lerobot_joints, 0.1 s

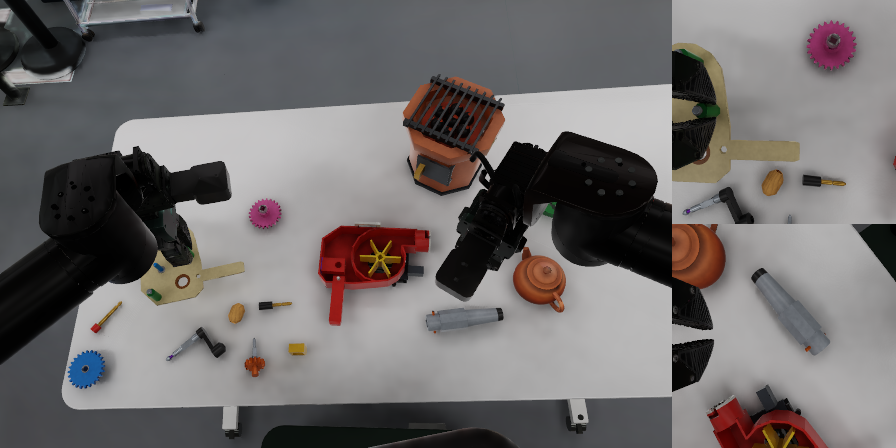R joints -72 -46 86 -101 20 0 79, 444 -152 92, 3 -1 -100, 55 84 1, 10. L joints -58 56 -67 -105 -17 57 -84, 458 324 99, 0 0 -100, -97 -22 0, 13. Camera 155 -3 854, 42 9 -90, 3 -100 -9
{"right_j1.pos": -71.9, "right_j2.pos": -45.6, "right_j3.pos": 86.3, "right_j4.pos": -101.5, "right_j5.pos": 19.6, "right_j6.pos": 0.3, "right_j7.pos": 79.3, "right_grip.pos": 10, "left_j1.pos": -57.7, "left_j2.pos": 56.4, "left_j3.pos": -66.7, "left_j4.pos": -104.8, "left_j5.pos": -17.1, "left_j6.pos": 57.4, "left_j7.pos": -84.3, "left_grip.pos": 14}

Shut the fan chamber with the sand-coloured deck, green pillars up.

{"right_j1.pos": -71.9, "right_j2.pos": -45.6, "right_j3.pos": 86.3, "right_j4.pos": -101.5, "right_j5.pos": 19.6, "right_j6.pos": 0.3, "right_j7.pos": 79.3, "right_grip.pos": 11, "left_j1.pos": -59.3, "left_j2.pos": 54.3, "left_j3.pos": -68.2, "left_j4.pos": -103.5, "left_j5.pos": -16.6, "left_j6.pos": 52.2, "left_j7.pos": -84.6, "left_grip.pos": 0}
